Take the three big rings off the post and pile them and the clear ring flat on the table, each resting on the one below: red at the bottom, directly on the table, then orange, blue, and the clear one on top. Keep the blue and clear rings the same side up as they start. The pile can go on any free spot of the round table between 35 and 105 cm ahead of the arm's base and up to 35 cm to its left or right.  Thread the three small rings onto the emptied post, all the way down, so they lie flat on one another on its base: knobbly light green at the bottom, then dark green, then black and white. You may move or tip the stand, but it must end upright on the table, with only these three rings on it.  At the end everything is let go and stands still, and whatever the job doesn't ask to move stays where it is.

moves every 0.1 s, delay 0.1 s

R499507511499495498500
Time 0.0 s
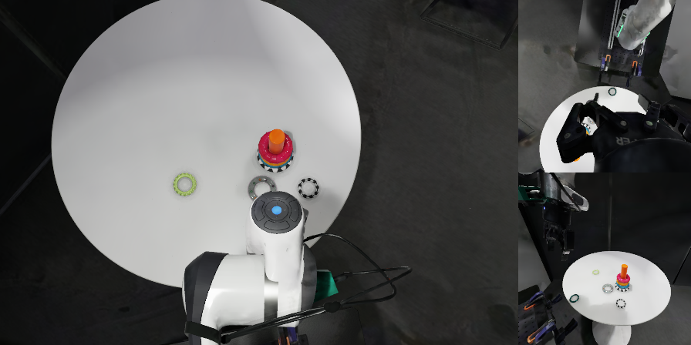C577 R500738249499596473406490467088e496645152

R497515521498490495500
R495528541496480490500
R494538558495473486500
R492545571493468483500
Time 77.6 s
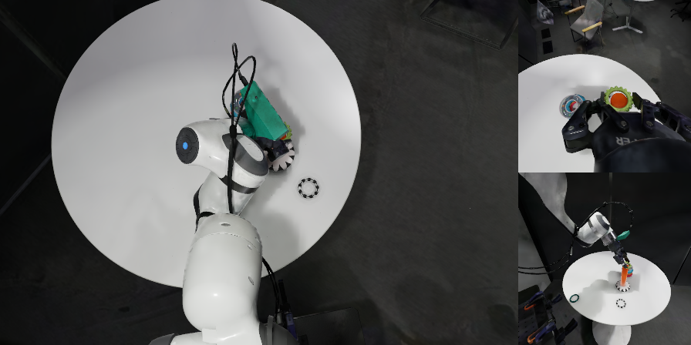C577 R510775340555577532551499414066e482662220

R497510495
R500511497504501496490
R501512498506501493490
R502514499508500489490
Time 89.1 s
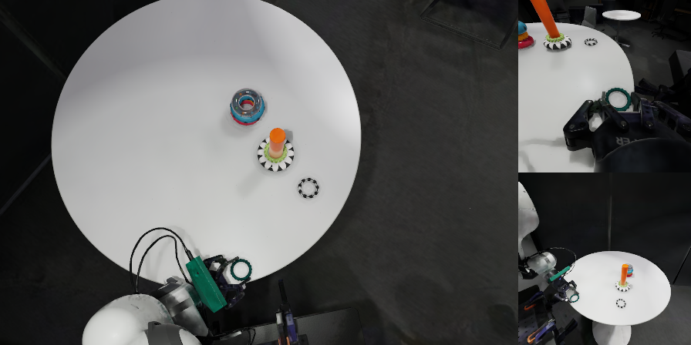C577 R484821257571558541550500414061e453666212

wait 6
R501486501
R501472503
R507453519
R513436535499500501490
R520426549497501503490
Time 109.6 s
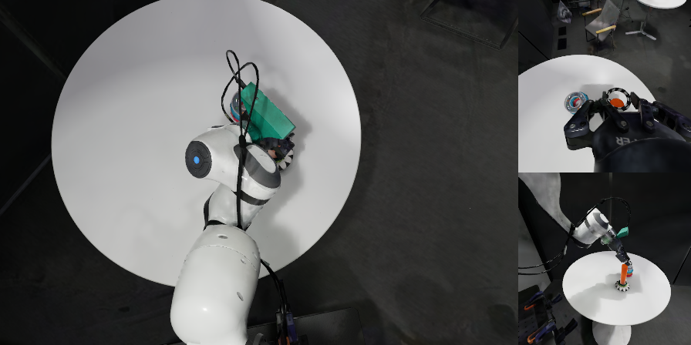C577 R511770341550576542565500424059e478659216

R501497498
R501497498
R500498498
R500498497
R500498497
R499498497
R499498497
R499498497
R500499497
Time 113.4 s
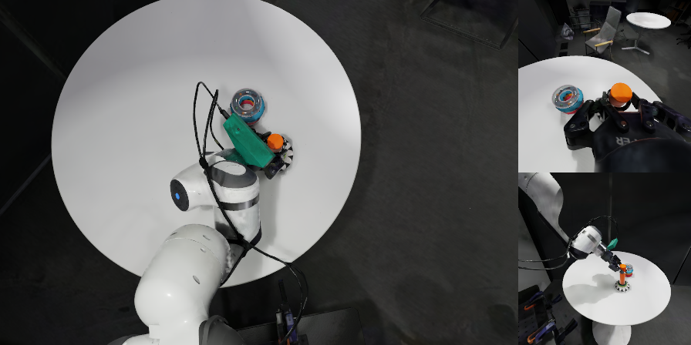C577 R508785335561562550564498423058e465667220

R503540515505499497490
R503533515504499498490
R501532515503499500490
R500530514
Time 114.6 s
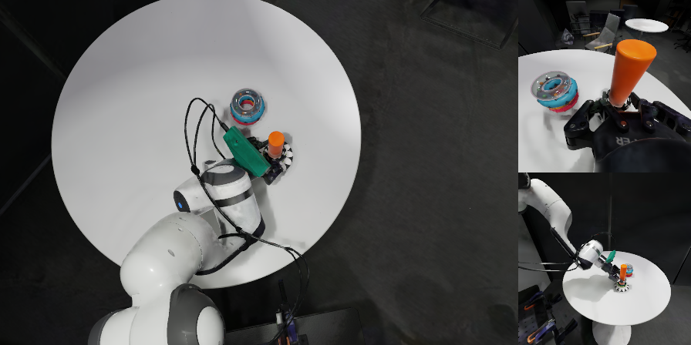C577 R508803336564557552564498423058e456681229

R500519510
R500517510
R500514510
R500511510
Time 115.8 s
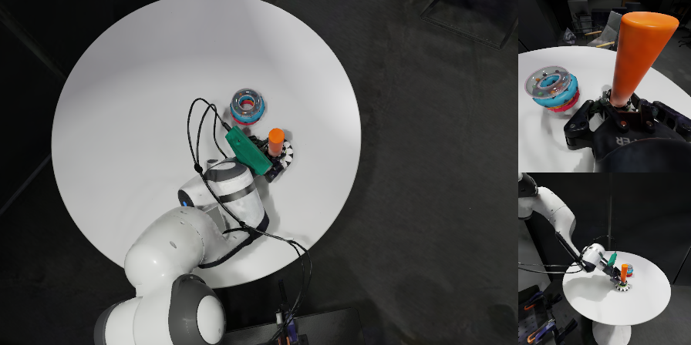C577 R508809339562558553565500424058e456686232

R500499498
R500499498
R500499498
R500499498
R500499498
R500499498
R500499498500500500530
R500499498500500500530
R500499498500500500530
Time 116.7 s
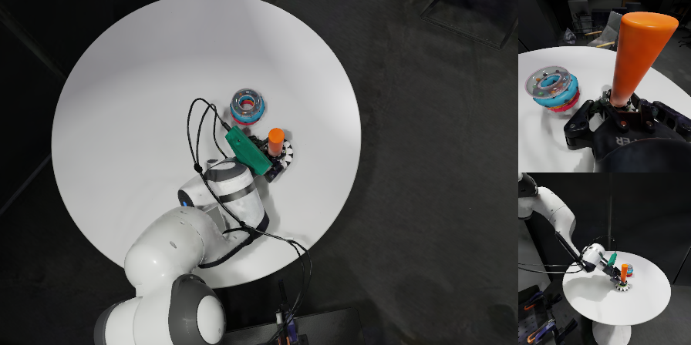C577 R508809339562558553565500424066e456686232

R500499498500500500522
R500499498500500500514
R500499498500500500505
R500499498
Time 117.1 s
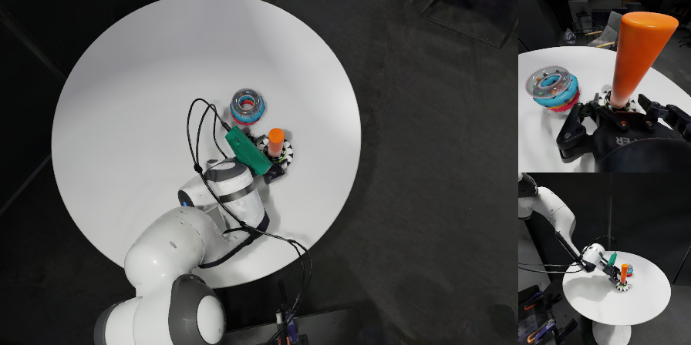C577 R508809339562557553565500424088e456686232

R500498499
R500498499
R500498499
R500498499
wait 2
R493492493
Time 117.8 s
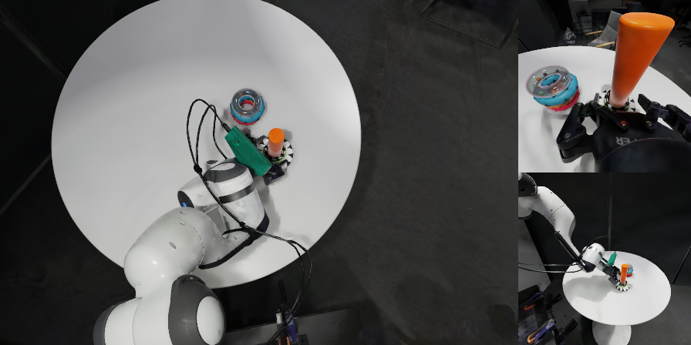C577 R508809338562558553565500424088e456686232

R484485486
R469474473
R458464462
R457453457
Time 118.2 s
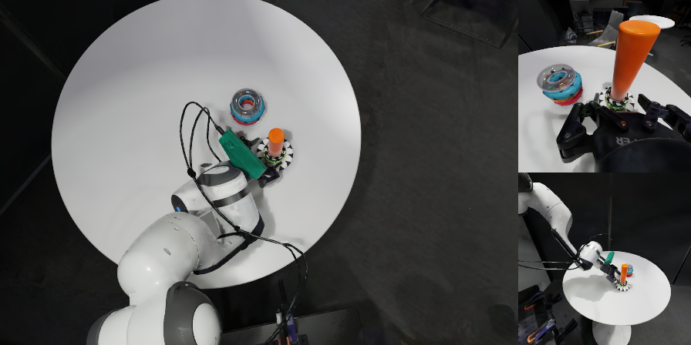C577 R502805335561558554566501425088e454681228

R461447456
R473452462498503499500
R484459469498503499500
R496474478497503499500
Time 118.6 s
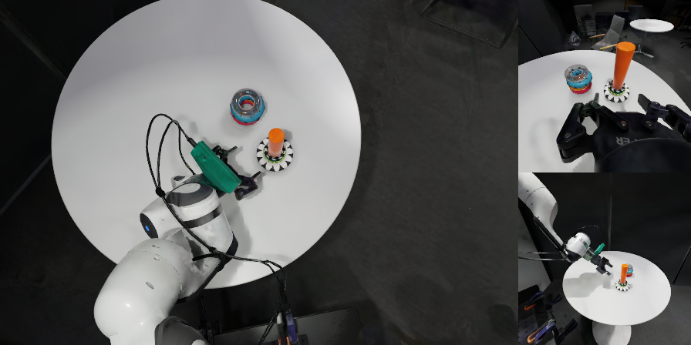C577 R489792326560557556567502426088e454669216

R503486486497503499500
R506494492497503499500
R506498496498503498500
R505498499498503498500
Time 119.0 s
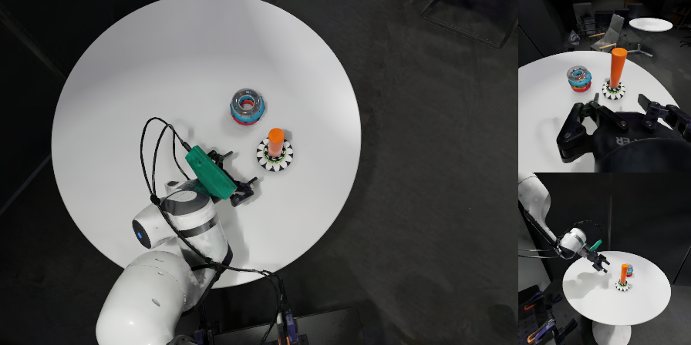C577 R487788321560558555567502425088e457663211

R505498500499503498500
R503498501
R501498502
R499499502
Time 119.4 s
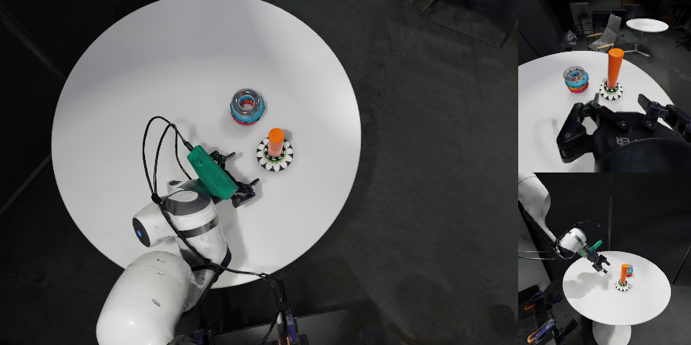C577 R489787321562558553565500424088e457663211

R498499503
R498499503
R498500502
hold
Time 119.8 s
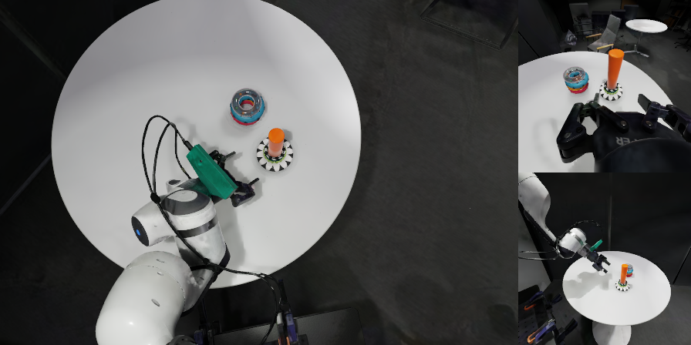C577 R488787321562557553565500424088e457663211

hold
hold
hold
hold
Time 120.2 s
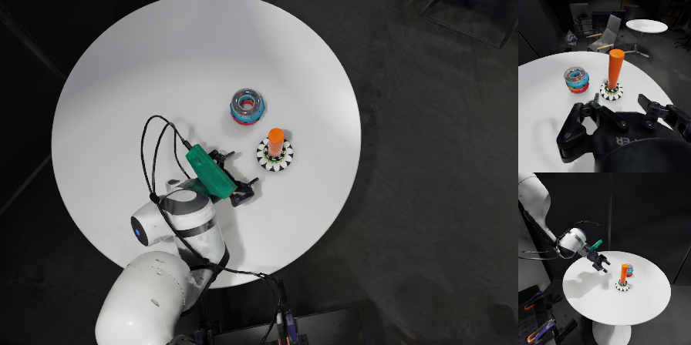C577 R488787321562557553565500424088e457663211

hold
hold
hold
hold
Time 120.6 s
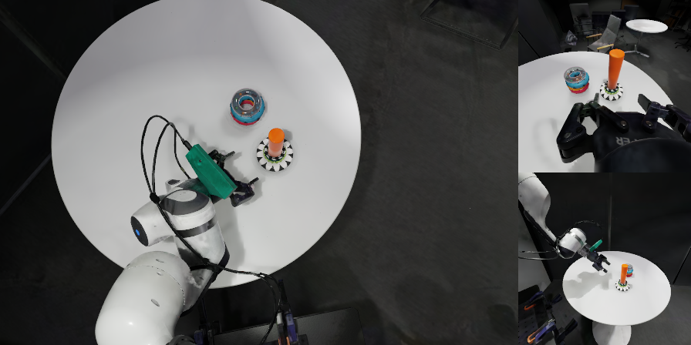C577 R488787321562557553565500424088e457663211

hold
hold
hold
hold
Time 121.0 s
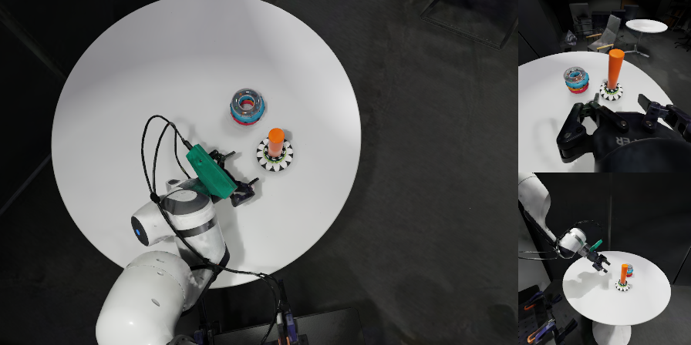C577 R488787321562557553565500424088e457663211

done
